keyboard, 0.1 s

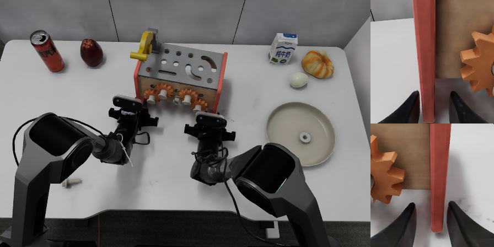R 101 816 394, 15 41 90, 99 0 -16, 27. L -115 821 440, 19 42 89, 98 0 -21, 26. Camera 851, 2 91 41, 100 -3 0

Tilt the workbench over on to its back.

R> d1 f1 w2 L> f1 w2 x1
